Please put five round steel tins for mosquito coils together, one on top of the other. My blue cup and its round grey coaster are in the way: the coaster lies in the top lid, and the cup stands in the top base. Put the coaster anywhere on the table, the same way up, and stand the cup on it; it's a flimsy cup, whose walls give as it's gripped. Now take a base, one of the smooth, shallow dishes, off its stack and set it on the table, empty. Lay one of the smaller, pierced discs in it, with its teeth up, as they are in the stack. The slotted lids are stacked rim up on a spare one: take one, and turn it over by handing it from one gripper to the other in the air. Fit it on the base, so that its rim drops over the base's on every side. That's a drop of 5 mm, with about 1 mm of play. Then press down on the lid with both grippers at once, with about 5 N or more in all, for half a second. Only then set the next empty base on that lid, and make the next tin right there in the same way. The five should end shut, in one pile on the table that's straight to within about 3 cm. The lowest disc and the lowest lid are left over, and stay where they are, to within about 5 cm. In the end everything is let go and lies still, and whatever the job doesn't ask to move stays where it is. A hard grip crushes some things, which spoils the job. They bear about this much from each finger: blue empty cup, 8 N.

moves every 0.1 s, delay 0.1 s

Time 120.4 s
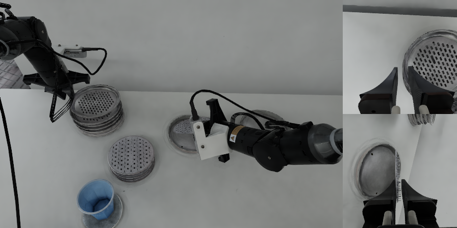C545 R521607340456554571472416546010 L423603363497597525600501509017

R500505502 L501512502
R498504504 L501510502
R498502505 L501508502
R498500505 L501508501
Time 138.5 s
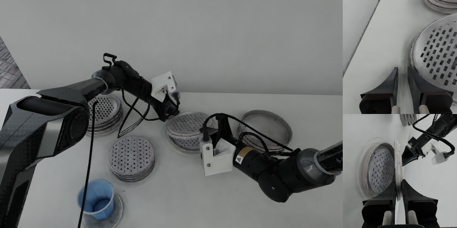C545 R523609337451534580482406529012 L505621369569571515520501402016

R500500499499500499540
R500500500499500499540
R500500500499500500540
R500500500499500500537
R500501500499500499523
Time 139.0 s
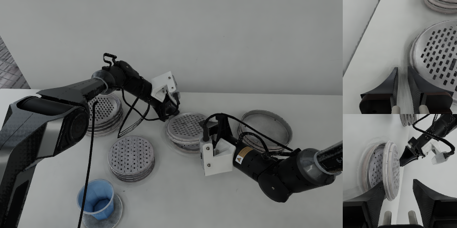C545 R523609337451534580482406529067 L505621369569571515520501402016

R501501500499500500510
R500500500
hold
hold
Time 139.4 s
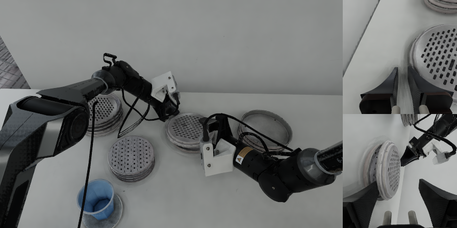C545 R524609337451535580482406530076 L505621369569571515520501402016

hold
L501499499
L503499497
L504499495
L505499494
L505499494
L506499493
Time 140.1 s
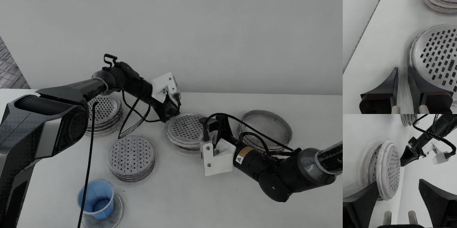C545 R524609337451535580482406530076 L505621368569571516522502402016

R503498495 L506499494
R506497490 L504499496
R509497485 L503500497
R511498483 L501500498
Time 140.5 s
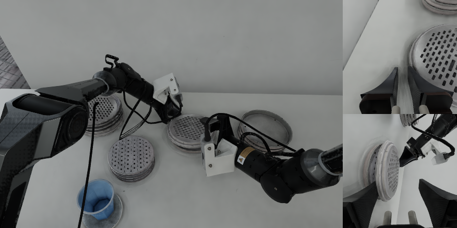C545 R525608335451535580482406530076 L506621367569571516521501402016

R511497483 L502500497
R511496483 L503499496
R508498489 L504500495
R505500494 L504500495
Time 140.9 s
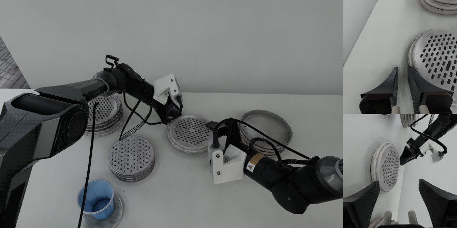C545 R528606330451535580482406530076 L507621366569571516521501402016

R501497499495500496500 L503500496
R498492501490500493500 L502500497
R497498502485500490500 L501488499
R496505501483500489500 L499479501
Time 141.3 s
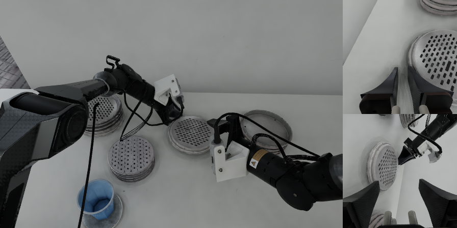C545 R527602331453542577478409536076 L507620366569571516521502402016

R497511499484500490500 L499474501
R499512497489500493500 L501480494
R500510497493500496500 L503489488
R500508497496500498500 L504496485
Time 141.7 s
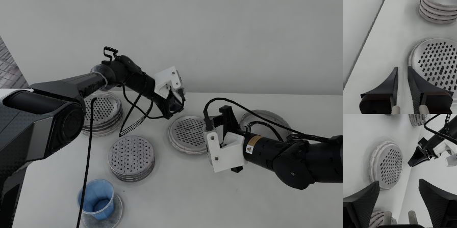C545 R527604331456555572471416546076 L508613364569570516521502402016

R499506498497500499500 L504500486
R499506497 L505501489
R499506497 L504500492499500500500
R499505498 L503500493
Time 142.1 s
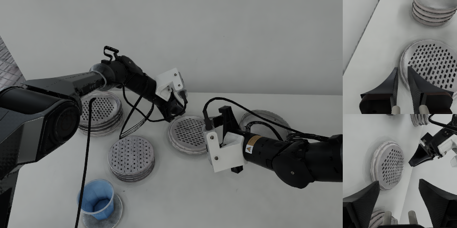C545 R527604331457555571471417547076 L509612361569571515520501402016

R500504498 L503500492
R500504499 L503501494
R500503500 L502502496
R500502500 L501502498
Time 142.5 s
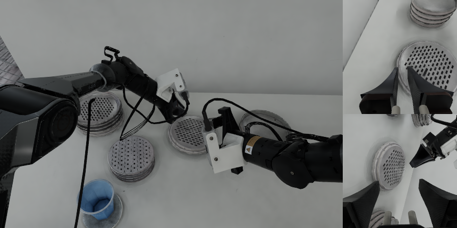C545 R527604331457556571471417548076 L510612359569571515521501402016

L500503499
L500503500
L500502500
L500502500
L500502500
L500502500
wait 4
R496508505500500500460 L502506498
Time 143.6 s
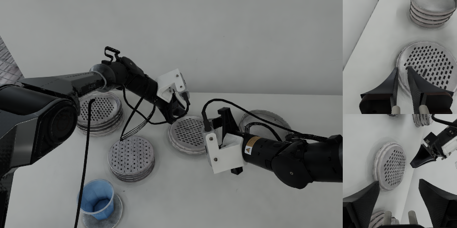C545 R527605331457556570471417548076 L510612359569571515521501402016

R493515510500500500460 L504510497
R490518513501500500463 L505512496
R490514514502500501483 L505513495
R491509512503500501494 L504511495
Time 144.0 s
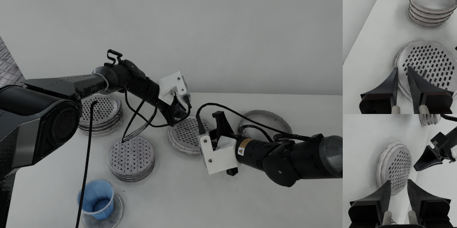C545 R524612333457559569469419550027 L511614358569571515520501402016

R496507507502500501500 L501511496
R499505503501501500500 L499511497499500501500
R501504501 L497512498
R501504500 L498509498
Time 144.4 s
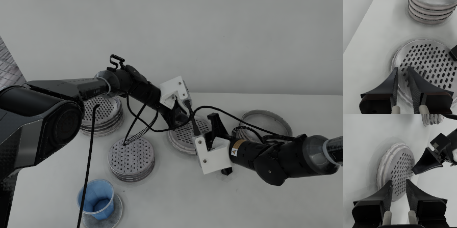C545 R523614335457558569469418549027 L511617357569571515521501402016

R503506498499500499500 L497509497499501502500
R504509496497500498500 L496510496499501503500
R505511494496500497500 L496512496498501503500
R505512494496500497500 L495513496498501504500
R505512494496500497500 L495513496498501504500
R505511494496500497500 L495513495498501503500
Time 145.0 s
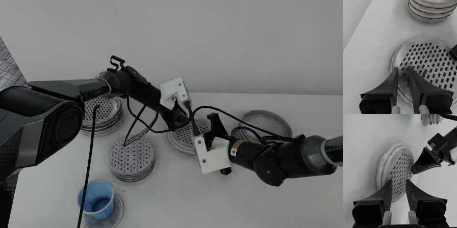C545 R523614335457557570470418549026 L511617357569571516520502402016

R505512494496500497500 L495512495498501503500
R505512494496500497500 L495513496498501503500
R505511494496500497500 L495513496498501503500
R504510494496500497500 L495513496498501503500
R504510495496500497500 L496512496498501503500
R504509495497500498500 L496511496498501503500
R504509495497500498500 L496510496498501502500
